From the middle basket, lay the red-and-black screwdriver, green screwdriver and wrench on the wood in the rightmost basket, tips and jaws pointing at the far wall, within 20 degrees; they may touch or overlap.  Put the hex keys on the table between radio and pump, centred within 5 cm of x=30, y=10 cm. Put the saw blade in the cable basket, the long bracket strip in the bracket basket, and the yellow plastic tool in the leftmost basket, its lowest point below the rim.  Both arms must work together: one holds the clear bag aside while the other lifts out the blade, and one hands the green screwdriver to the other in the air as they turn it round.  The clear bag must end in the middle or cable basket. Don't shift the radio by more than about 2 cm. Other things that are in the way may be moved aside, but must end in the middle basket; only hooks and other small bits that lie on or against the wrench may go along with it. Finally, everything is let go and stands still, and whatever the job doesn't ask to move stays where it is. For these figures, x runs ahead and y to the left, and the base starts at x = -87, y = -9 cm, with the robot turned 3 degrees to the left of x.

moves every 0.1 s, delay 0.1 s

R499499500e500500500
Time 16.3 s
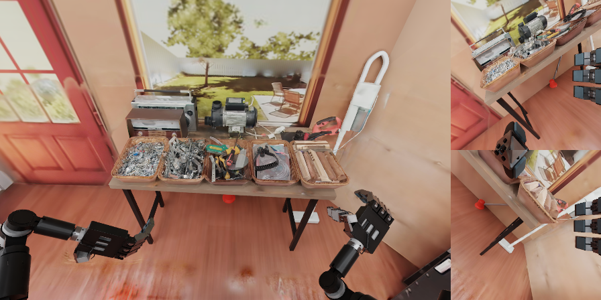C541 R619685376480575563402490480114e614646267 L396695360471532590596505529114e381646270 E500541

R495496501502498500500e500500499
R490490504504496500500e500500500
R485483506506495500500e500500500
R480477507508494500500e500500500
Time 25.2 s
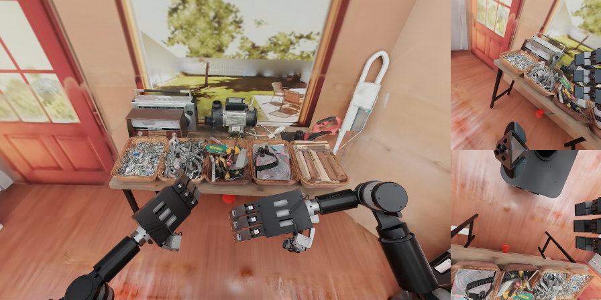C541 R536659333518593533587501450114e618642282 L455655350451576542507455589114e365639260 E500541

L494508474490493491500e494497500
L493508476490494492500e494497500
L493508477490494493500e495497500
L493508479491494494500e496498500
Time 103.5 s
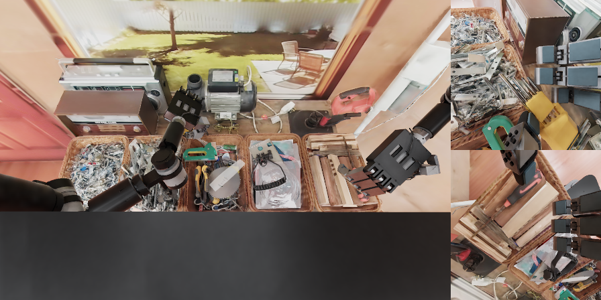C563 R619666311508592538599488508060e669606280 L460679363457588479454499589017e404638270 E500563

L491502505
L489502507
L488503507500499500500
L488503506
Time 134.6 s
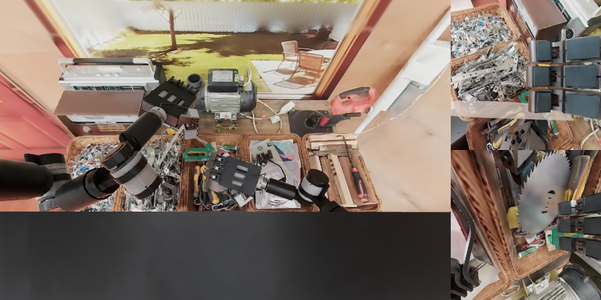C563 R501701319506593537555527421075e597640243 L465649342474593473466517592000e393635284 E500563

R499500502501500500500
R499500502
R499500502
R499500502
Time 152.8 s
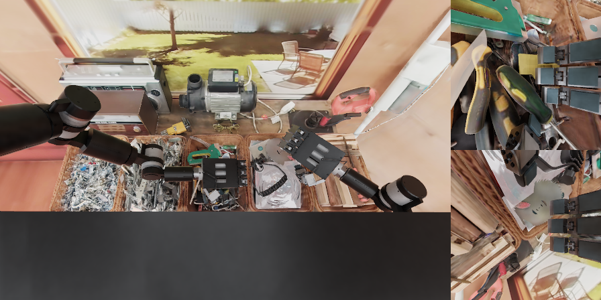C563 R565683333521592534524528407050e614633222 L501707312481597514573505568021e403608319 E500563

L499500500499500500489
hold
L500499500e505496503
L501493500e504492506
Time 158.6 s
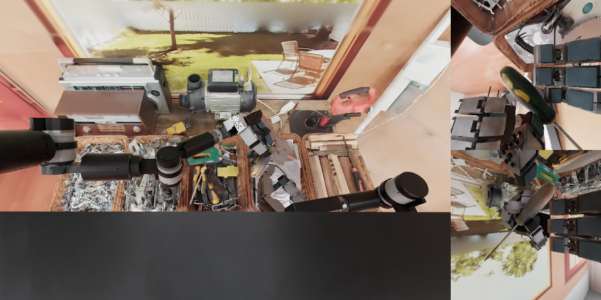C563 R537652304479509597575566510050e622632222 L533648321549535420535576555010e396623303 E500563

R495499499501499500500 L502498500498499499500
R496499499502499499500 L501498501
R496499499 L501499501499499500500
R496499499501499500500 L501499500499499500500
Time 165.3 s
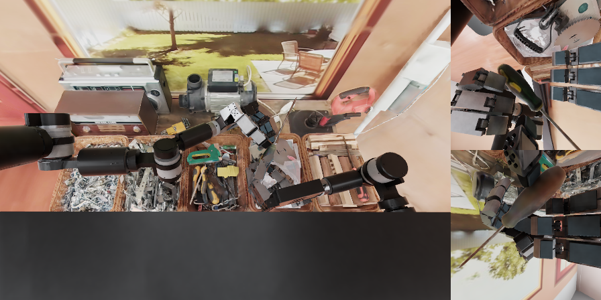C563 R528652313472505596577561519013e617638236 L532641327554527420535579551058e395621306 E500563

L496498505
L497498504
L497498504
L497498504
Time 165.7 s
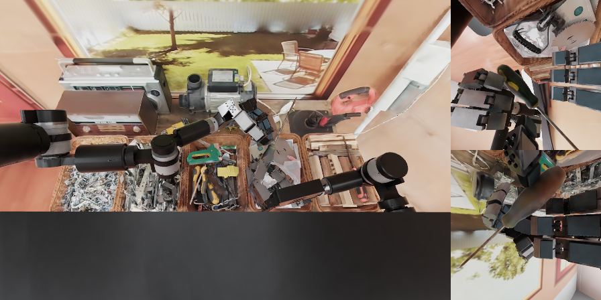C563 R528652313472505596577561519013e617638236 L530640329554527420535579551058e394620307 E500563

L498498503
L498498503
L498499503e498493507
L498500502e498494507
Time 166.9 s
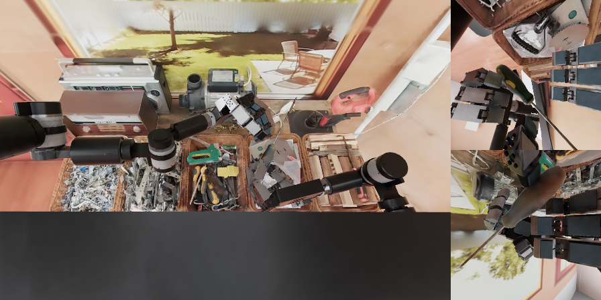C563 R528652313472505596577561519013e617638236 L529638332554527420535579551058e392617311 E500563

L499499501
L499499501
L499499502
hold
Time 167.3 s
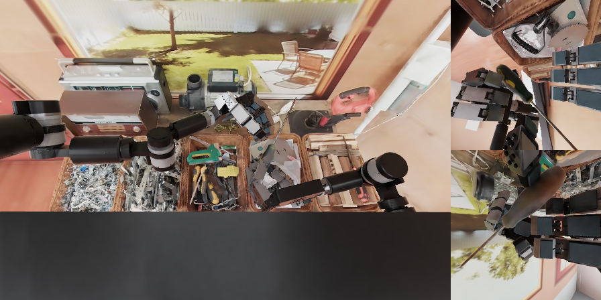C563 R528652313472505596577561519013e617638236 L528638333554527420535579551058e391617311 E500563

hold
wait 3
R502504499499499499500e503500502
R510516496494496495500e513500510
R523531493487493490500e526499520
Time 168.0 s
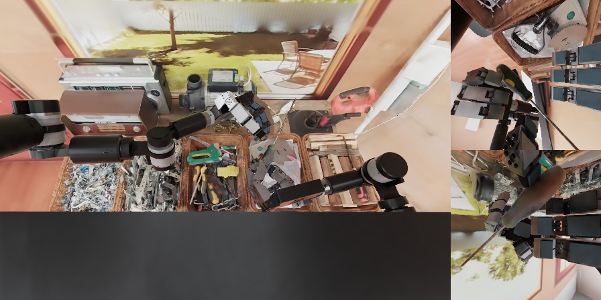C563 R529654313471508595578560519013e619638238 L528638333554527420535579551058e391616312 E500563

R539543493482491486500e538497530
R558549493478490482500e546492537
R576547495475492478500e551485540
R592540498474495475500e554478540
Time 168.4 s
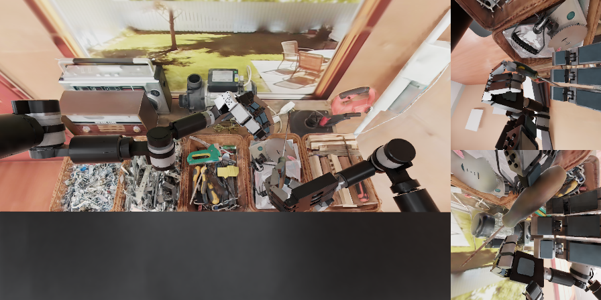C563 R548673309465544583588545513013e634635250 L528638333554528420535579551058e391616312 E500563

R602527500474498475500e552472537
R607514503475502475500e549467532
R599501501478505477500e542466525
R585492501482506481500e534468518
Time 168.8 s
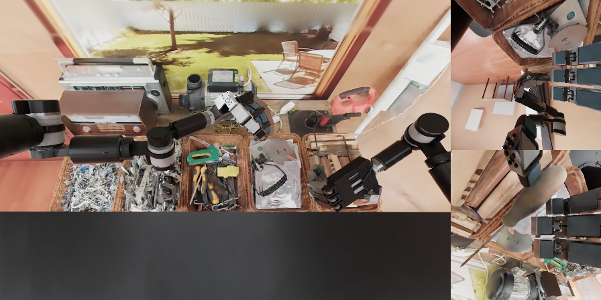C563 R591683308488581557599513502013e655624264 L528638333554528420535579551058e391616312 E500563

R566489500486505486500e525474513
R538491501493503492500e514484507
R515496501498502497500e506493502
R503499500
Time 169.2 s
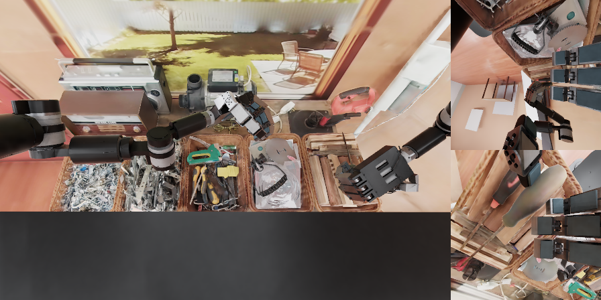C563 R614680308506590543600496495013e665614269 L528638333554528420535579551058e391616312 E500563

hold
hold
hold
L500503501501499501500e500502498
L500511502505499503500e503505495
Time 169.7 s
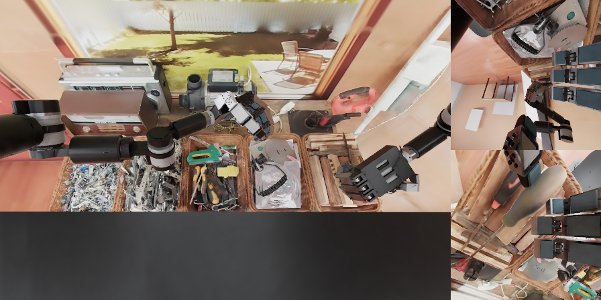C563 R614680308506590543600496494013e665614268 L528638333554528421535579551058e391617311 E500563

L501522503509499507500e507508491
L501532505514498510500e511512487
L500538506517497513500e513514483
L497546507520497517500e516516479
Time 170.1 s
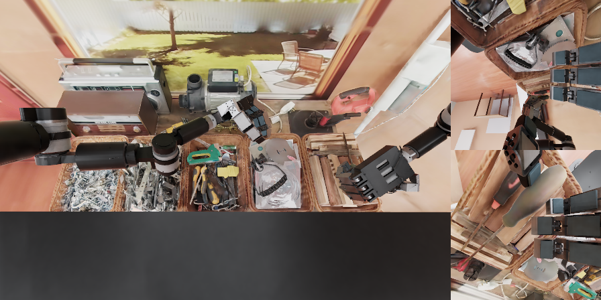C563 R614680308507590542600496494013e665614268 L528649335551547428524572565058e394620307 E500563

L494548506520496518500e517517476
L490550505522496520500e518517472
L486549503523497523500e518517469
L483547500522498524500e519515467
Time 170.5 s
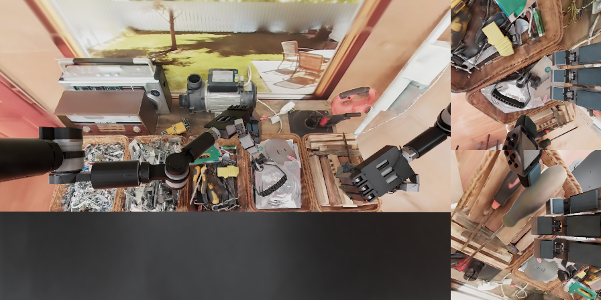C563 R614680308507590542600496494013e665614268 L524670338535581452501551586059e402627297 E500563

L481542496521498524500e518514466
L479536492520498525500e518511466
L479530488519499525500e517509465
L480523486518500523500e515507467
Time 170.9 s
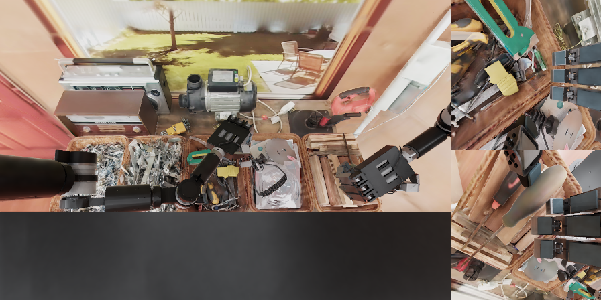C563 R614680308507590542600496494013e665614268 L515687337500598483485517597059e409633282 E500563

L482517484516501520500e513505470
L485511484513501517500e510503474
L488507486510501514500e509502479
L492504489507501510500e507501485
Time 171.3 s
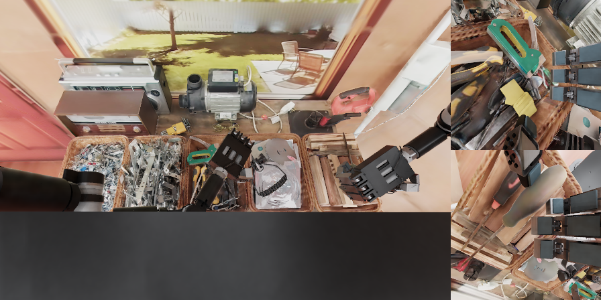C563 R614680308507590542600496494013e665614268 L508694331472596505485490598059e414635271 E500563

L496502493504500506500e505500491
L499501497e503500496
hold
hold
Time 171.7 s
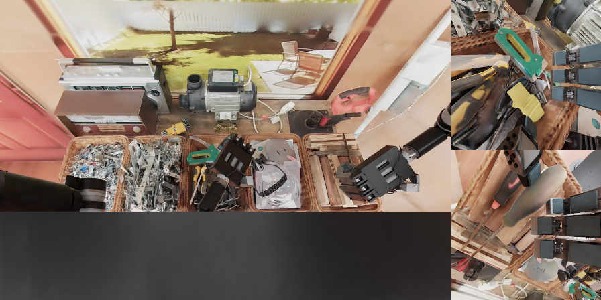C563 R614680308507590542600496494013e665614268 L506695329464593510486484598059e416635267 E500563

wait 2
R500506500 L499505501
R499512500 L499510501
R499514500 L499511501
R500508500 L499506502
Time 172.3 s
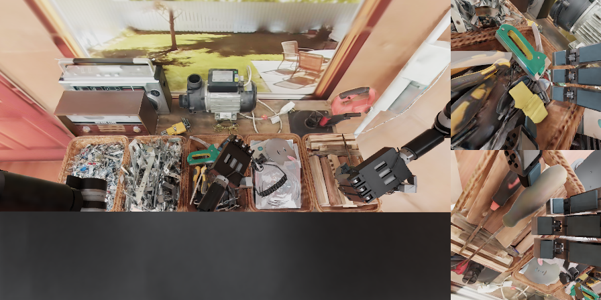C563 R614683308507590542600495494013e664615269 L506698329464593509486485598059e417635267 E500563

R500509500 L499507502
R499513500 L500510501
R499514500 L500511501
R499509500 L500506501
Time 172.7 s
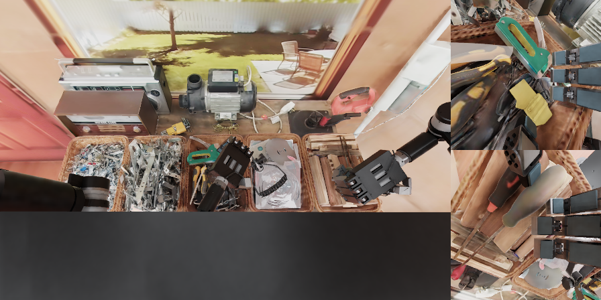C563 R614687308507590542600495494013e662617269 L505702329464593509486485598059e419634268 E500563

R499503500500500500529 L500507501
R500500500500500500529 L500510501
R501494499500500499512 L500509501
R500489500 L500506500
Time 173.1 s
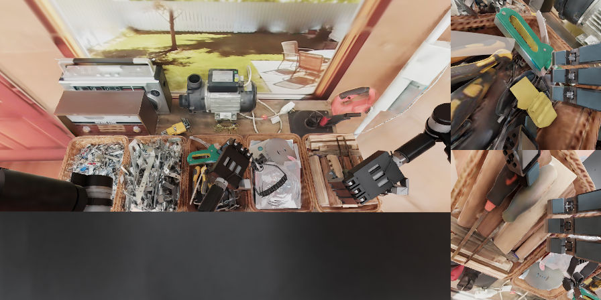C563 R614688308507590543600495494043e661618270 L505706330464593509486485598059e421633269 E500563

R500491500 L500504500
R500491500 L500502500
R499490499 L501500500
R498490499 L501501501
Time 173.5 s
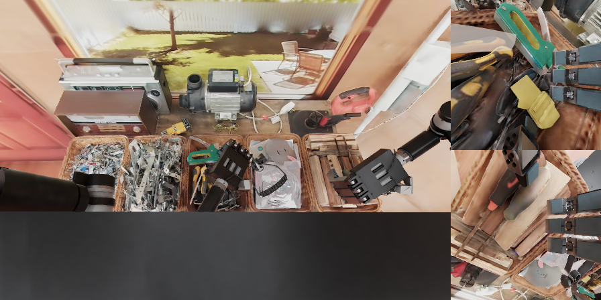C563 R614684308507590543600495494044e663616269 L505707330464593510486484598058e423632269 E500563

R499492499
R499493499
R499493499
R499494500 L500500500
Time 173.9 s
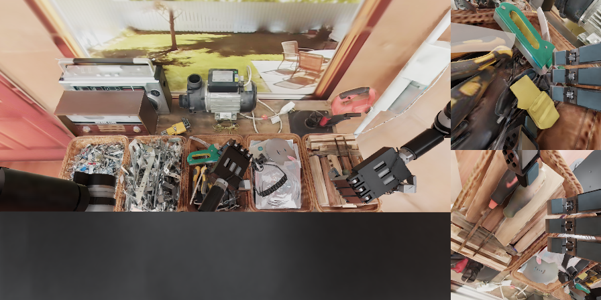C563 R613681308507590543600495494044e664615268 L505708330464593510486484598058e423632269 E500563

R499495500
R499495499
R499496499 L500501500
R499496500
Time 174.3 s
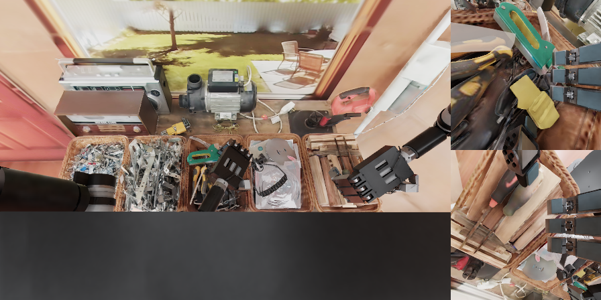C563 R612678307507590543600495494044e665614268 L506708330464593510486484598058e423632269 E500563

R500496500
R500497500
R500497500
R500497499
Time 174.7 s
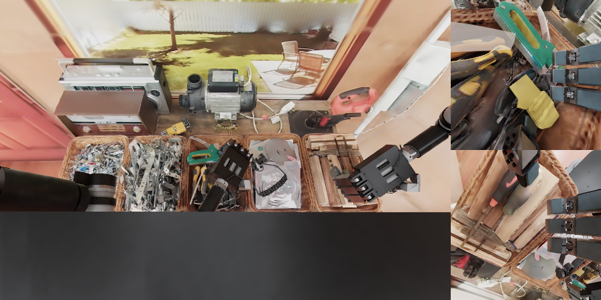C563 R612677307507590543600495494044e666613267 L506708330464593510486484598058e423632269 E500563

R499498499
R499498500
R500498500
R500498500 L500501500
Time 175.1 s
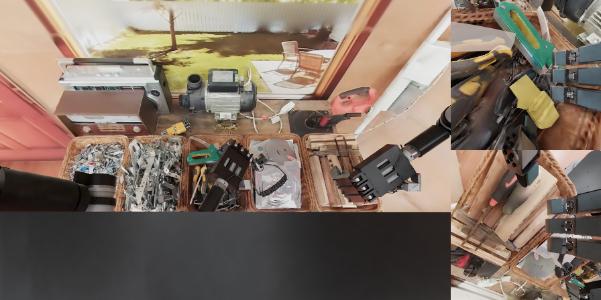C563 R612676307507590543600495494044e666612267 L506708330464593510486484598058e423632269 E500563

R500497500
R500497500
R500498500
R499498499
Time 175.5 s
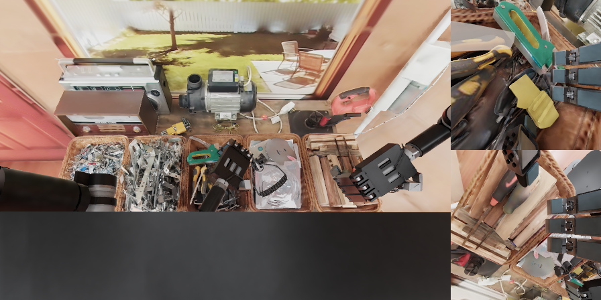C563 R612675307507590543600495494044e667612267 L506708330464593510486484598058e424632269 E500563

R499498499
R500498500
hold
hold
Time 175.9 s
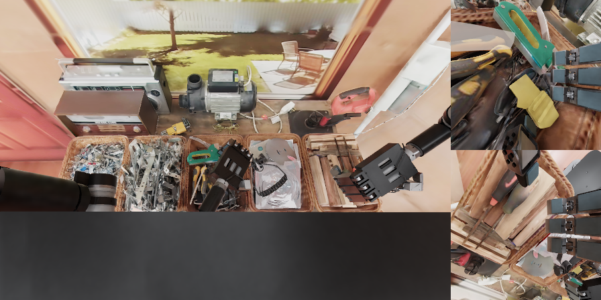C563 R612674307507590543600495494044e667612267 L506708330464593510486484598058e424632269 E500563

hold
hold
L500500501500500500493
L500500502500500500493
L500501502498500500493
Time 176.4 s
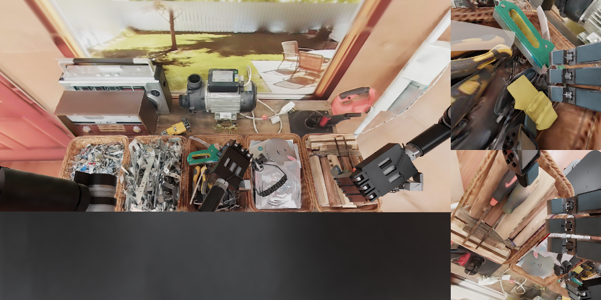C563 R612674307507590542600495494044e667612267 L506708330465593510486484598051e424632269 E500563

L501502503496500500492
L501502502497500499492
L500501500499500499490
hold
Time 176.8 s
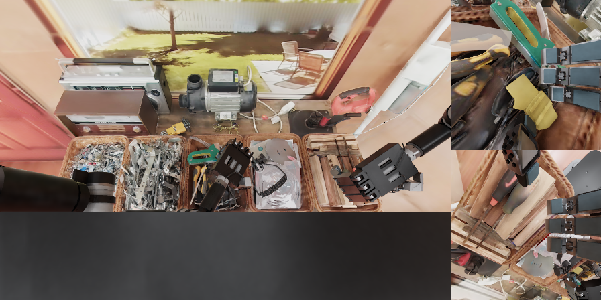C563 R612674307507590542600495494044e667612267 L506708331465593507486487598034e423632270 E500563

hold
hold
hold
hold
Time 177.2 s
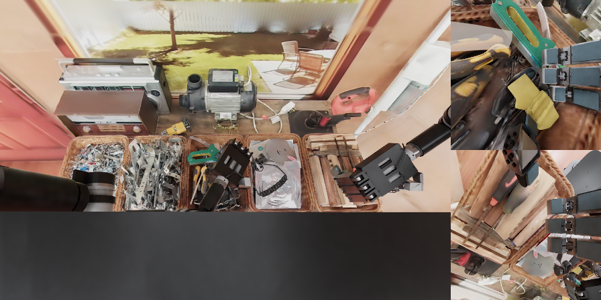C563 R612674307507590542600495494044e667612267 L506708331465593507486488598034e422632270 E500563

L501499500
hold
L500493500
L500486499
L497472498
L493458499
L495474499
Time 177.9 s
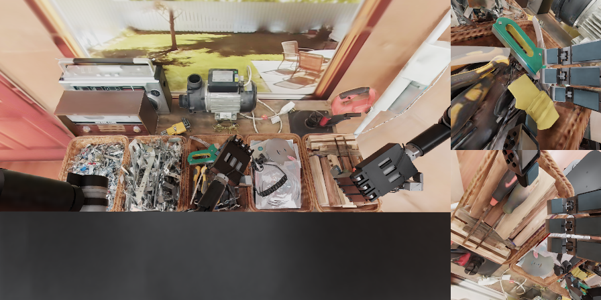C563 R612674307507590542600495494044e667612267 L505698331464593508487487598034e417634269 E500563

L499495499
hold
hold
hold
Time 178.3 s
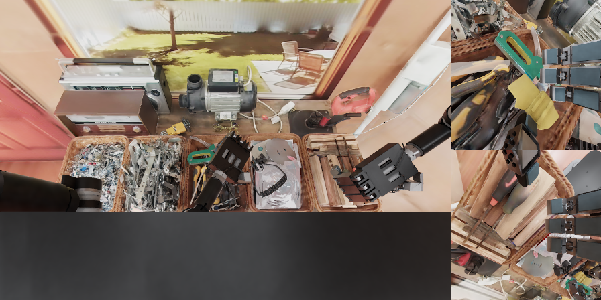C563 R612674307507590542600495494044e667612267 L505694330465593507486488598034e412636267 E500563

L491480499
L481460497500498500500
L472460493499494499500
L467464491499492499500
L462466490499492500500
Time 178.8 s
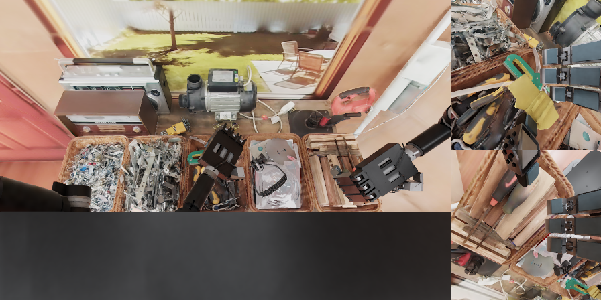C563 R612674307507590542600495494044e667612267 L496680329464593506481487597034e405638263 E500563

L463466490499492499500
L464467490500492499500
L463466490500492500500
L463465490500492500500
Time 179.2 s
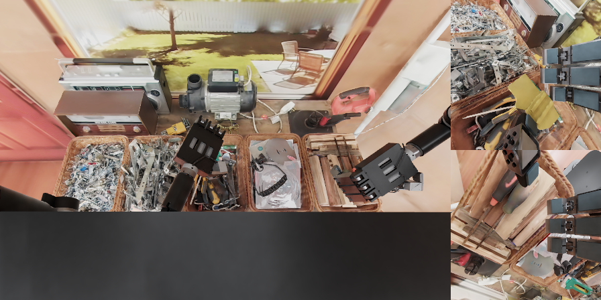C563 R612674307507590542600495494044e667612267 L479664325464593501470487594034e398639256 E500563

L463466490499492499500
L464466490499492499500
L464465491500491499500
L464465490500491500500
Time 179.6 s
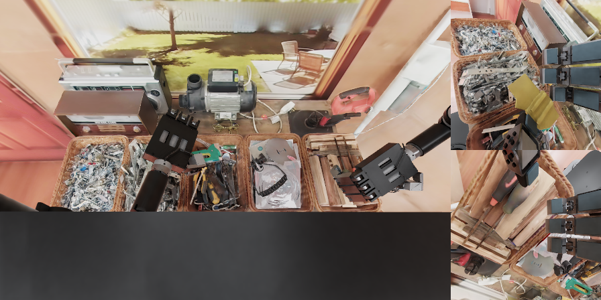C563 R612674307507590542600495494044e667612267 L463649321464593496458488590034e395640250 E500563

L464465491500492500500
L480480494500496499500
L496496498
hold
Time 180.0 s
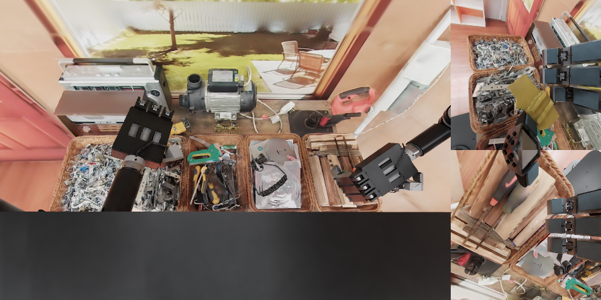C563 R612674307507590542600495494044e667612267 L452638318465593493450487586034e395639246 E500563

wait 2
L497504499499499500500e499500498
L490514498498497500500e492499494
L480526495496495501500e482499488
L470536492495493502500e473497482
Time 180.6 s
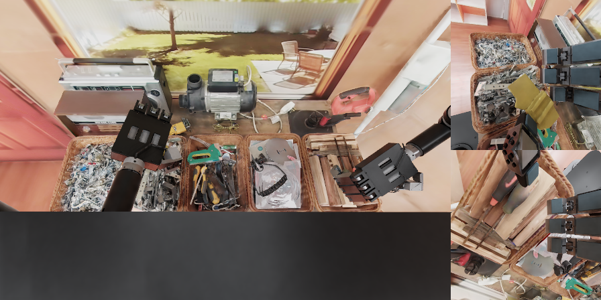C563 R612674307507590542600495494044e667612267 L449642317466593490448490585034e392639243 E500563

L460543489495491502500e465494478
L450547485495491502500e456490476
L442547483496491503500e451485475
L435544482498491504500e448480476
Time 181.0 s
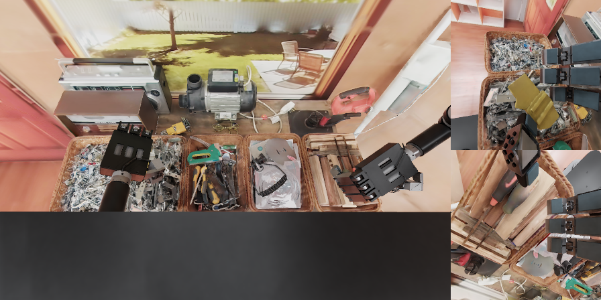C563 R612674307507590542600495494044e667612267 L431661312467592479437495577034e377635235 E500563

L434538482500493504500e448475479
L433531483501495503500e448471482
L435523485502497503500e449467486
L439516488503500503500e452465492
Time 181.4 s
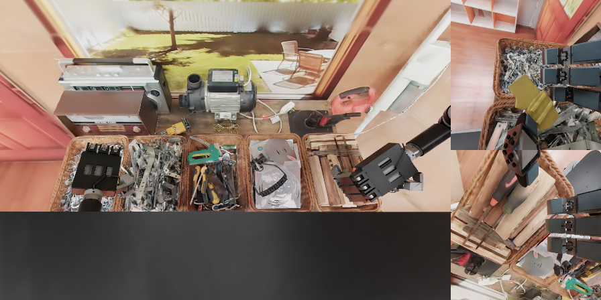C563 R612674307507590542600495494044e667612267 L403676306466591476429493570034e355625226 E500563

L447510492503502502500e456466498
L455505495503504501500e461467501
L465501498503505499500e467469504
L475499499503505498500e474474507
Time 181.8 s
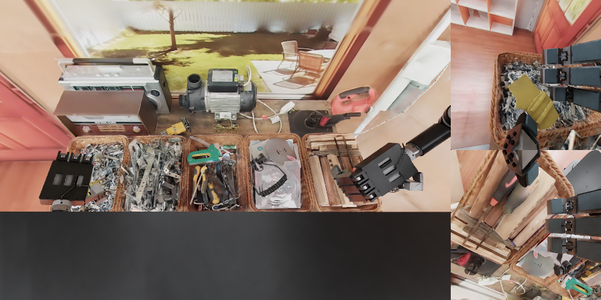C563 R612674307507590542600495494044e667612267 L383680303466592481431489572034e337611225 E500563

L481499499502505499500e479479508
L488499500501504499500e486485506
L494499500e492491504
L498500500e497497502
